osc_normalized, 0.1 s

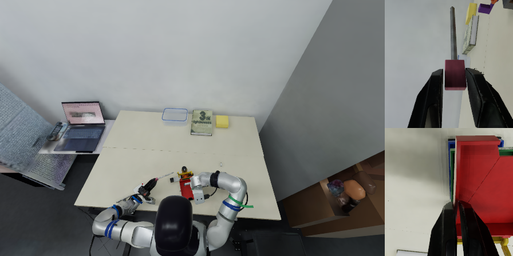R 239 -55 126, 19 5 -98, -24 97 0, 2. L 273 180 117, 78 -63 8, -1 -14 -99, 19. Camera -48 -63 1021, 62 3 -79, 2 -100 -2

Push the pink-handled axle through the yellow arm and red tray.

[0.000, 0.000, 0.000, 0.000, 0.000, 0.000, 1.00, -0.004, -0.012, -0.003, 0.019, -0.010, -0.020, 1.00]
